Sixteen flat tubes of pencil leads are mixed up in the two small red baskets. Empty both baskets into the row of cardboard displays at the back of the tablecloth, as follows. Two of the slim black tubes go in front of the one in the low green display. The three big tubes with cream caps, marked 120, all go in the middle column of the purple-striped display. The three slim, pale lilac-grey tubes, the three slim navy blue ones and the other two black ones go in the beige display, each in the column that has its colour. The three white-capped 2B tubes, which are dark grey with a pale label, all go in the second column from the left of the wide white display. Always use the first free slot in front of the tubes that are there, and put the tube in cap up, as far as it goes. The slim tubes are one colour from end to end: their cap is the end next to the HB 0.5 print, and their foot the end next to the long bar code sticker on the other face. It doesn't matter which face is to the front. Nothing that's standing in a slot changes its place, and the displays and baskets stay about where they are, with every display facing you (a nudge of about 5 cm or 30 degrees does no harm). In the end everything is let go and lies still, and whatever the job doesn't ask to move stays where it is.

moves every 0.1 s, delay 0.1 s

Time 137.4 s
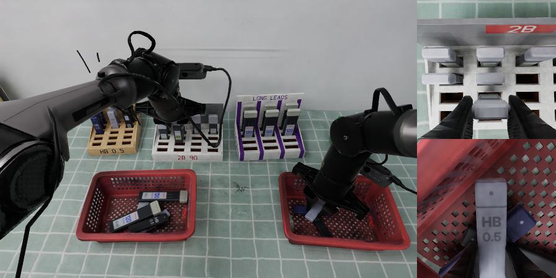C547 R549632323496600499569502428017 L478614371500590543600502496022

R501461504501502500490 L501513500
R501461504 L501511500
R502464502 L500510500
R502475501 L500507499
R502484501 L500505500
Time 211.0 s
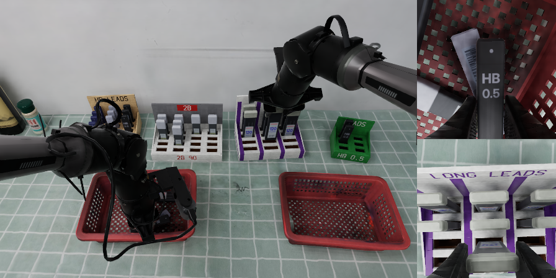C547 R534607371498591541600500504031 L465633315499600501538501407017

R500507500 L495469498
R500510500 L495457500500499502490
R500511500 L499457501501500500490
R500512500 L503462500501500498490
R500509500 L502475500
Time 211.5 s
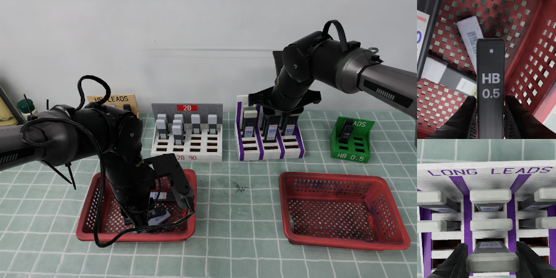C547 R533610371498591541600500504031 L465621315498600499537500407017

R500507500 L501485500
R500505500 L501491500
R500503500 L500493500
R501503499 L501493501
R500502499 L501494501
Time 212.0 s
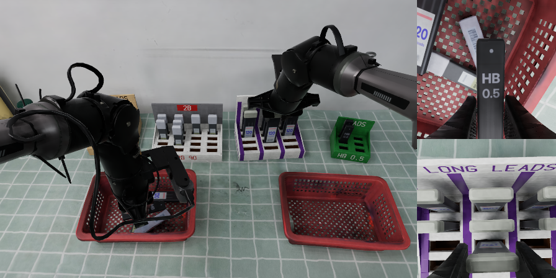C547 R533611371498591541600500505031 L465618314499600499537500407017

R500502499 L501494501
L500495500
L500497500
hold
hold
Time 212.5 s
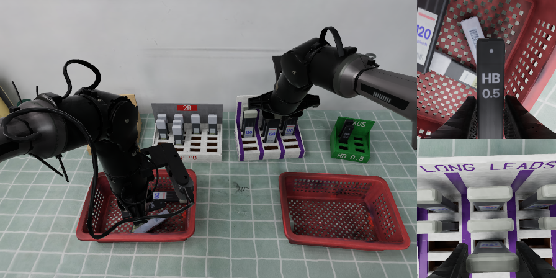C547 R534612371498591541600500504031 L465616315499600500537500407017

hold
R500502500 L501497504503500502490
R500503500 L503495508506500504490
R500507500 L509486527521499507490
R500510500 L516477544534499510490
R500509500 L534470554544500505490
R499506500 L548465557548503499490
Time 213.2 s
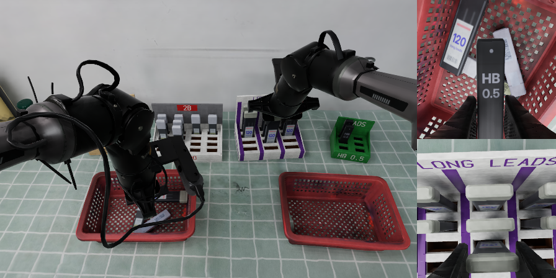C547 R534614371498591542600500504031 L468612322490597521537523410017

R499503501500500500514 L565467543543508490490
R500502501500500500510 L576471530538512484490
R499495495499500499507 L581483508527517481490
R498488490 L584492493519521480490
R496478482498499500500 L572504481510521484490
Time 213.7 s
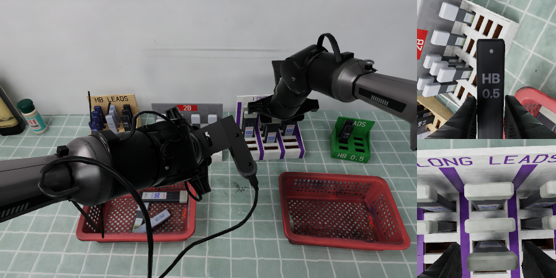C547 R534614371499591542600500504040 L493600338508572569535563431017

R496469477497498501500 L560511475504519487490
R500478473494502507500 L539511480501513492490
R504492470490507513500 L524510486499508496490
R502505452481514526500 L512508491499505499490
R499510437473519536500 L507508494499504500490
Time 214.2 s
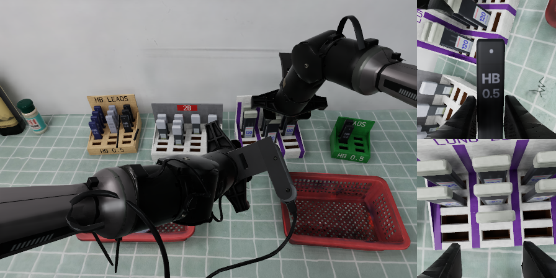C547 R533607362492593536600509499040 L511600333530563571532564430017

R490499432471524545500 L506507495499503500490
R482487435473526549500 L506507495499503500490
R480474447477529551500 L505507495
R481465459481530550500 L505507495
R487464475487526542500 L504506495
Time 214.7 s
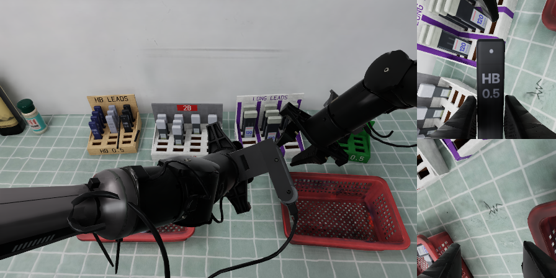C547 R531604338446583515569554452040 L512601332531563571531563429017

R491467485492521533500 L503504497
R494476493496512521500 L502502498
R495484496499505512500
R496490497500500506500
R496492497501499504500
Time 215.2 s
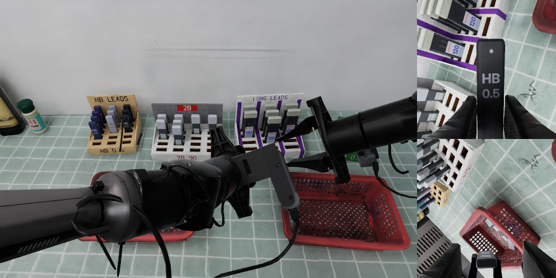C547 R529595334427563524534565432040 L513602331532564570530563428017

R496493497501498503500
R496493497500498503500
R497494497
R498496499
R499497500
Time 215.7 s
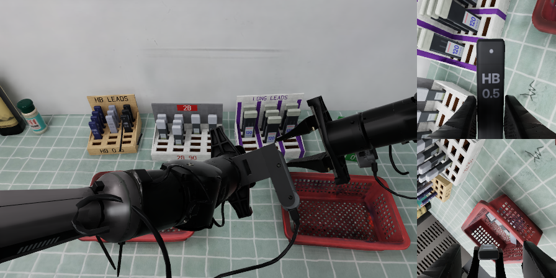C547 R528594333425561523532566432040 L513602331532564570530563428017

hold
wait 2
R496502502500499501500
R491504504499498502500
R485509504499499501500
R481514502499500499500
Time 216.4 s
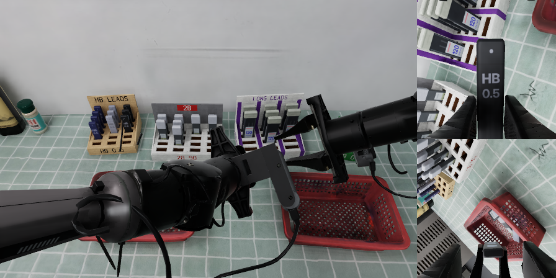C547 R527593334423560523532566432040 L513602331532564570530563428017

R478515500
R478515500
R483514499
R488513499
R494508497498501500500
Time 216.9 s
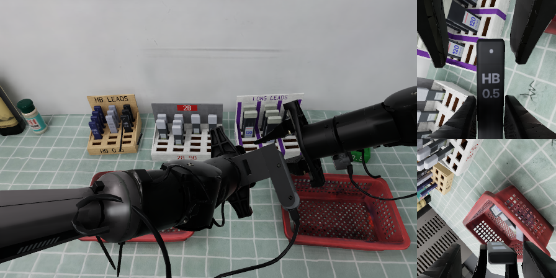C547 R518595333423560522533567433040 L513602331532564570530563428017

R497504495498500501500
R499504496
R499504496
R499504496499500499460
R499505496499500499460
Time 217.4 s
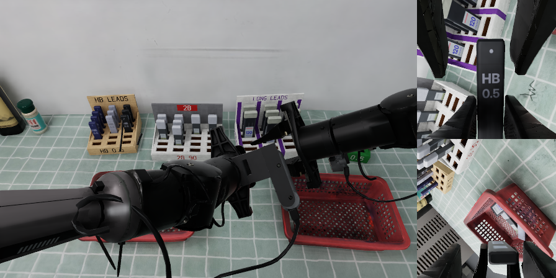C547 R517596333423559522532567433033 L513602331532564570530563428017

R499504497499500500475
R499501499500500500483
R499501499500500500483
R499501499500500500483
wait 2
L500497499500500500520
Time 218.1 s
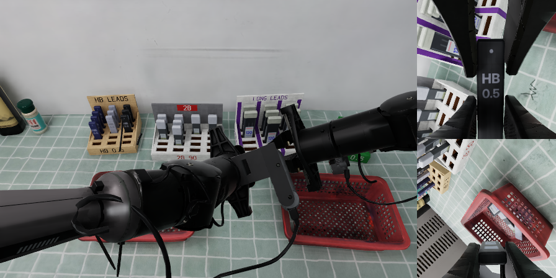C547 R518597332423560522532566432017 L513602331532564570530563429017

L500494498500500499520
L491489493500498500515
L482483489500495501500
R502501501 L469485498497488500500
R503501503 L459491509494481499500
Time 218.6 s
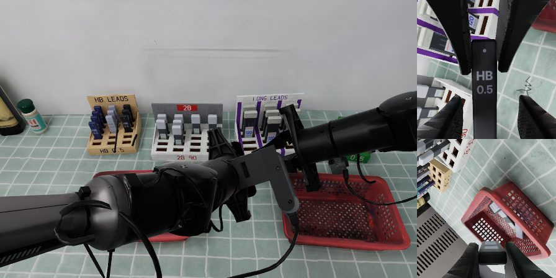C547 R517596332422559522532566432017 L511600328532565569530563428036

R512500512504496493490 L442502520488470499500
R521499522507491488490 L428509528485461499500
R541504533511487477490 L420513523480455498500
R557511537512484468490 L417518515476453498500
R570515536511486462490 L421523499468452495500
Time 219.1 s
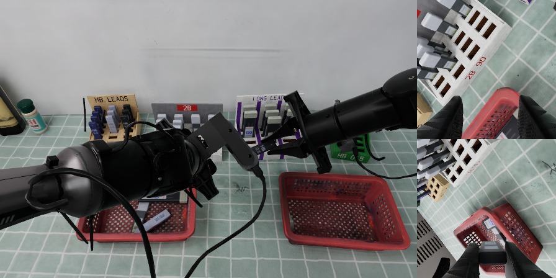C547 R524596340430568522548567444017 L487602335502577564562549439036

R577517533510489459490 L426525486464452491500
R581514529509492458490 L444519474462456486500
R584510527509494457490 L460514468462460482500
R582503525512494455490 L479511473470471483500
R578497524514494454490 L490511479478480486500
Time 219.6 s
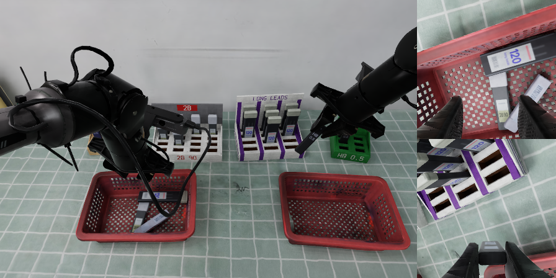C547 R554602352472592527586537464017 L462611328489598515596514475036

R561497521514493462490 L497516488487490492500
R544497518513493470490 L499519494493495495500
R529509511509495482490 L499516497497498498500
R519518507505498491490 L498512500
R511517505503500496490 L498505501
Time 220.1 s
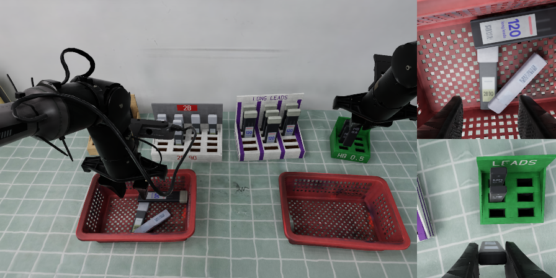C547 R574605357508591540597501477017 L461617324497600499599503486036

R509513505 L498502501
R508509504 L498501500
R507506504 L498500500
R506504503 L498500500
R506503503 L498500500
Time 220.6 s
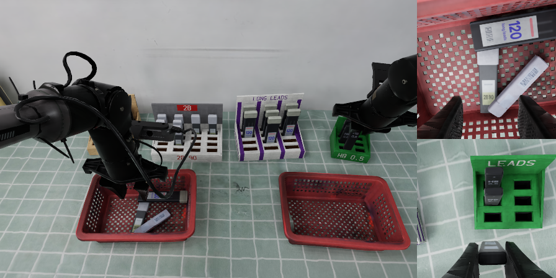C547 R575608358509590542597500478017 L461618324497600499599503486036

R506503503
R506503503
R505503502
R503502502
hold
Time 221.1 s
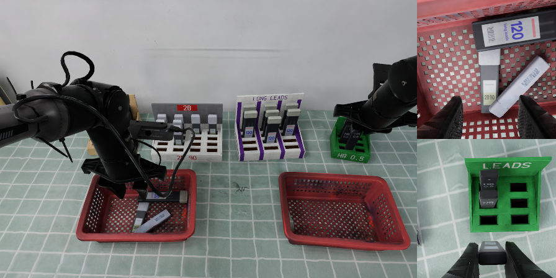C547 R577609358511590542597499477017 L461618324498600499599502486036

hold
hold
hold
R500498504 L503498499501504499506
R500497507502500500490 L507496498502509498506
R503500512500499499490 L513496494506525498500
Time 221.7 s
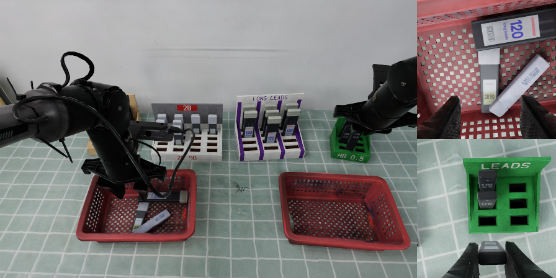C547 R577610359511590541597499477017 L461618324498600499599502485040

R505503515498498498490 L518495490509539497500
R504503517500499499490 L523497488511548497491
R502503515502501500490 L524499487512551497491
R500505508 L519509491509539498495
R499507505501501501490 L515517496506527499500
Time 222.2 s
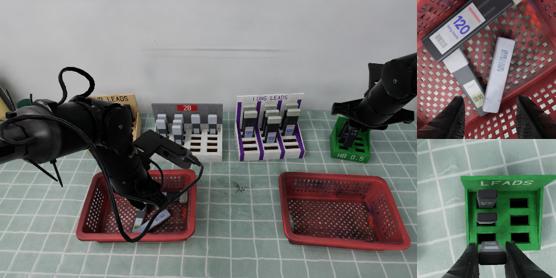C547 R578613364512590541597498477017 L467619319504600508577502436033

R499506503 L511526501504513499500
R499506501 L508533503502506500500
R499504500 L507533503
R500502499 L506528503
L506521503
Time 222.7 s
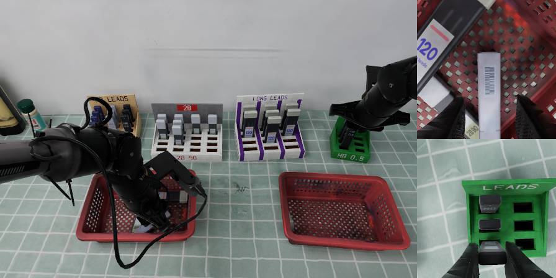C547 R578614365511590542597499476017 L469630319506599510565504424032

L506516502
L505512502
L505510501
L504507500
R499500500 L504505499
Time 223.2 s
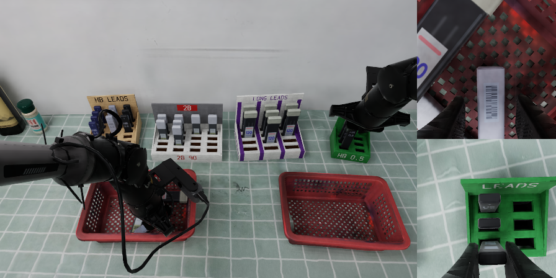C547 R578615365511590542597499476017 L470636320507599511565504424032

R499503500 L502503498500501500468
R500505500 L501503498500501500468
R500508500 L503500499500501500484
R500510501 L504497500501501499484
R500510501 L502491499500501500484
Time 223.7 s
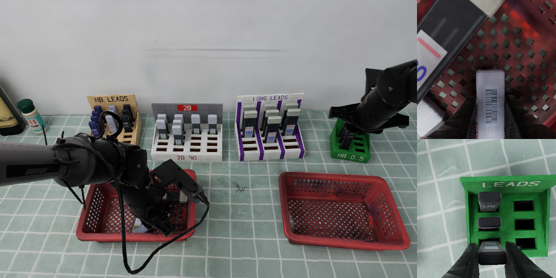C547 R578616365511590542597499476017 L470636320507599511565504424017

R500510501 L500485498500501502490
R500507500 L498472499500500502490
R499504500 L497460501500499501490
R500502500 L501455502
L503456501501500498490
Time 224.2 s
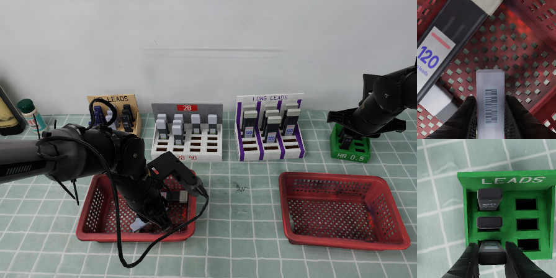C547 R578619365511590542597499476017 L470628320506599511565505424017

L502467500
L501477500
L501486500
L501491501
L501493501
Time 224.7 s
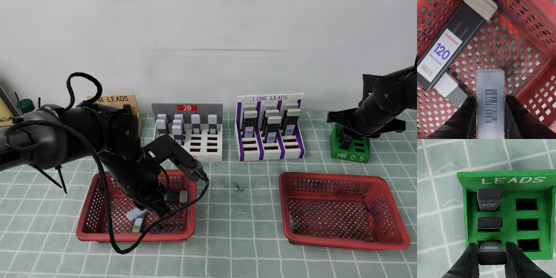C547 R578619365511590542597499476017 L470619320507599511565504424017

L501494502
L500494502
L501494502
L500495501
L500497501
hold
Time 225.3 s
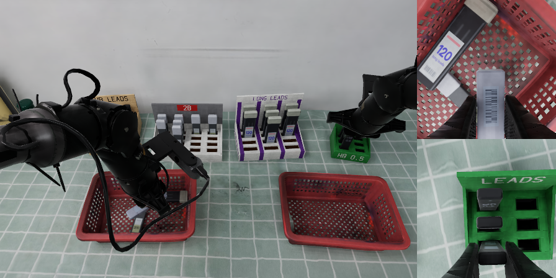C547 R578619365511590542597499476017 L471617320508599512565504424017

hold
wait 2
R499502500 L505500501499501499490
R499504500 L510500502499501497490
R499508500 L530497508498505488490
R499510500 L549496512497508480490
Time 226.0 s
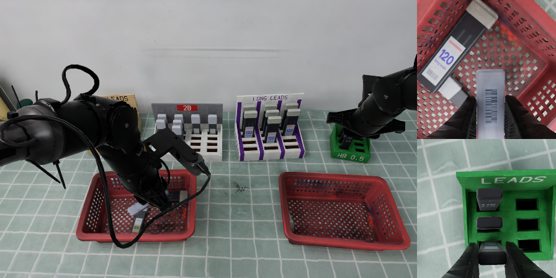C547 R578620365512590542597499476017 L472616321510599512564503424017

R499508500 L565491518498511473490
R499505500 L573486523500511469490
R499503499500499500514 L573479529503511467490
R499503499499499500510 L572474533506510466490
R496497494498499500507 L565469537509508467490
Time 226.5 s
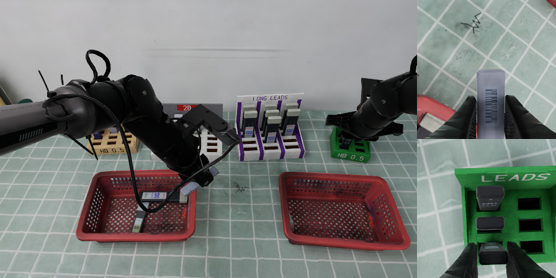C547 R578622365512590543597499476019 L496611329544589508552482416017

R492490489497498501500 L559466539511506468490
R491479483497498501500 L545470533510503474490
R490469479 L532476527509501480490
R484474479497499506500 L518488517505500489490
R477484480496498511500 L509496510503500494490
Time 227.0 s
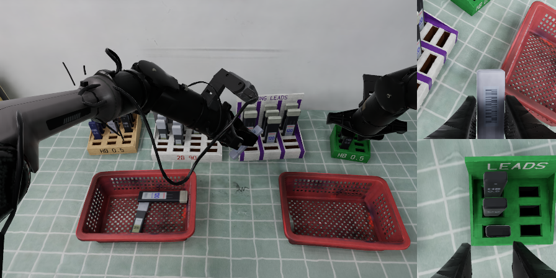C547 R576617362510590541597499477027 L518598343576563514536476410017

R457490476493494522500 L503501506
R440491472490491530500 L501503504
R428480473493487536509 L501503503
R423470477496485538509 L501503502
R426456483503484539505 L501502502
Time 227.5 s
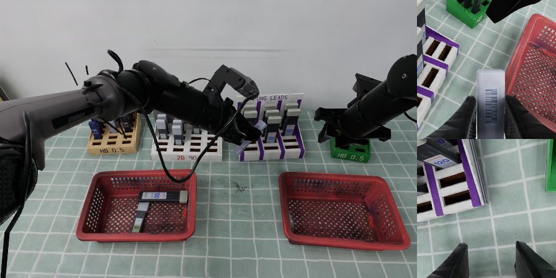C547 R556610352476591532594531485033 L520597345579559515535477409017

R429447488507485539500 L500501502
R441443492511487535494
R450442495512489531494
R467456496510492522500
R480469497507494514500
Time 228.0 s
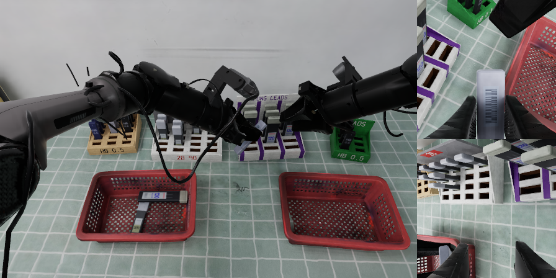C547 R532592350433566533571571503030 L521597346579559516535477409017

R490481496504496508500
R494487496502497504500
R496490496501498503500
R496491496501498503500
R496491496501498503500
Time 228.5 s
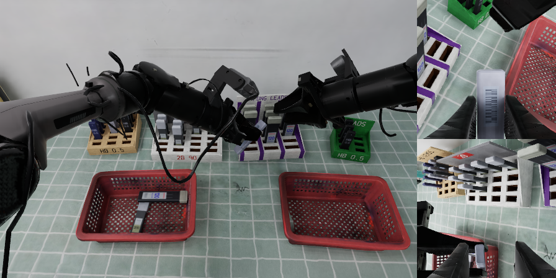C547 R529588350428560534565575506030 L521597346579559516535477409017

R496491496501498503500
R497492497
R498495498
R499498499
hold
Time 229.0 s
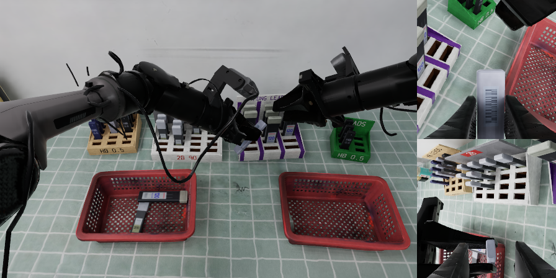C547 R528586349425558533563577508030 L521597346579559516535477409017

hold
hold
hold
R498505503501501499500
R496510506
R489515505
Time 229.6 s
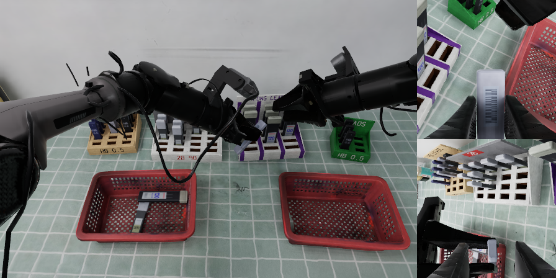C547 R528586349425557533563577509030 L521597346579559516535477409017

R484519503
R483521502
R483521502
R487517502
R490515503
